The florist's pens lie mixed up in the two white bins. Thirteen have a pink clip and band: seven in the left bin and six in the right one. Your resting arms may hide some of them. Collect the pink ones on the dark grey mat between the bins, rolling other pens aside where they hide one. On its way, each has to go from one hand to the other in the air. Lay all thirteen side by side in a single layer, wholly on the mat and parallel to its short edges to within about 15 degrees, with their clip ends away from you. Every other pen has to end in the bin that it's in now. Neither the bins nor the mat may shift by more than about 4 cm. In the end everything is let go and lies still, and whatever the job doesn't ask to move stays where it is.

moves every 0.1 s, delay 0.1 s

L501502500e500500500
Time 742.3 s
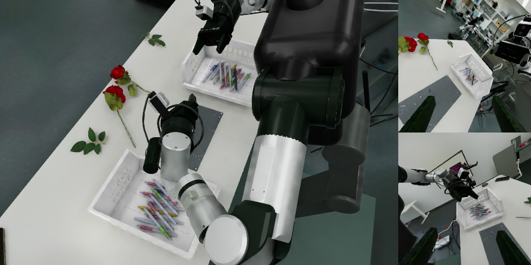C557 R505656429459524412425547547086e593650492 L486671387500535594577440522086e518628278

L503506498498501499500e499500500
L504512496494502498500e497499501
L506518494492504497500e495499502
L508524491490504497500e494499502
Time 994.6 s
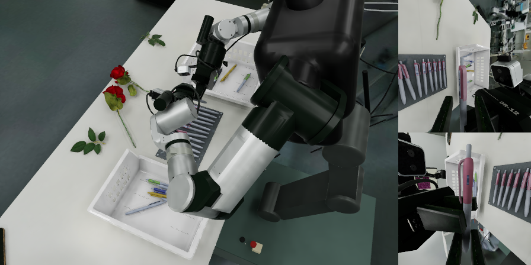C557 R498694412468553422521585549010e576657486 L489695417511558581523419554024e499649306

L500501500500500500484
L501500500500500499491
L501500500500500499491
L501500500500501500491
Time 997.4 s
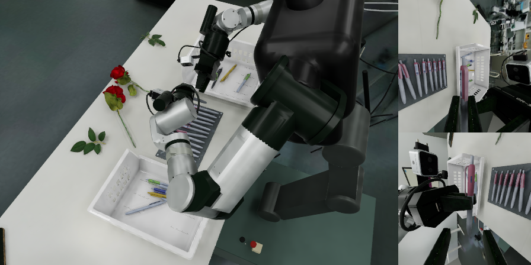C557 R500689418467553422521585549046e580653491 L489695417512558581523419554009e499649306

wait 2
L501506499498500500491e500501501
L504522496492501500491e497501506
L509541491485502500491e494502512
L511556484480503501491e492503517
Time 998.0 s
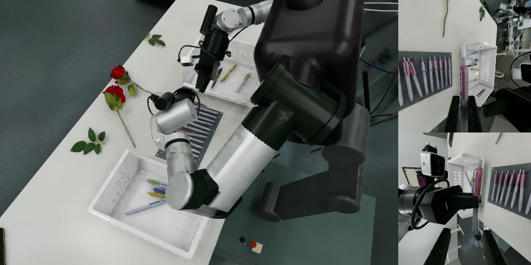C557 R500689418467553422521585549046e580653491 L490702415512565575524424561009e498649308

L509566475475503503491e491503520
L502569467471502507491e489502524
L493564461471502511491e489501525
L483554457473502514491e489499524
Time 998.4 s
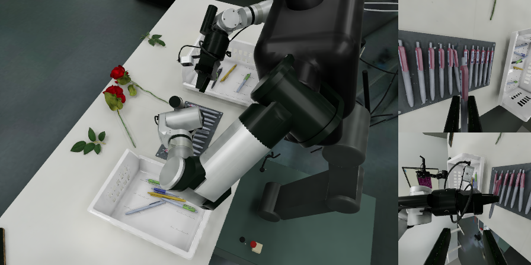C557 R500689418467553422521585549046e580653491 L492726404509587549528450582009e495650315

L475542458475502516491e490498522
L471529464480502517491e492498520
L474517474486502515491e494498515
L483509485492501509491e497499509
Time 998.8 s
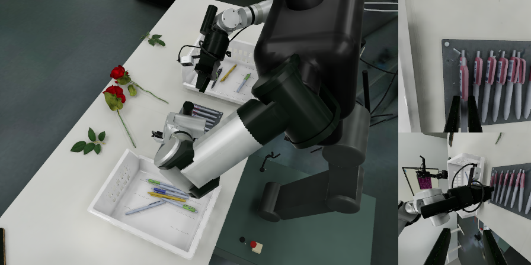C557 R500689418467553422521585549046e580653491 L480745385486598512537494593009e491649324

L494503497497500503491e499500505
hold
L502500502
L502500501
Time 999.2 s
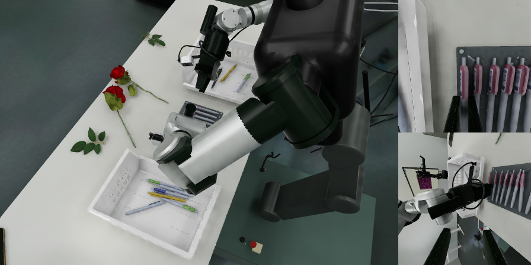C557 R500689418467553422521585549046e580653491 L477747382480598507538501593009e490649326

L501500502
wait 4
R502497505 L501505499
R504495510 L501510498
R504496509 L502510498
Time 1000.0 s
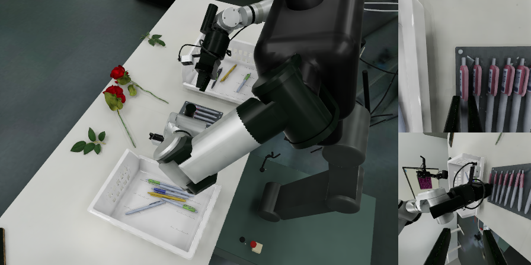C557 R501688419467553422521585549046e581652491 L477748383480598508537500593009e490649326

R504496508 L502505498500501500514
R504496508 L501501499500501500506
R504496508
R504496507
